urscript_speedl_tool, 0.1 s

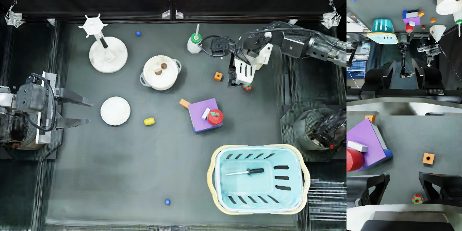R 186 748 278, -28 94 -19, 18 24 95, 47. L -199 560 126, 89 45 -1, 0 0 100, 31. Camera 850, 0 98 21, 100 0 0

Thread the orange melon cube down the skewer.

speedl(in_tool([-0.031, -0.001, 0.039, -0.70, -0.49, 0.46]), a=5) # right
rq_move(55) # right
speedl(in_tool([0.000, 0.000, 0.000, 0.00, 0.00, 0.00]), a=5) # left
rq_move(126) # left
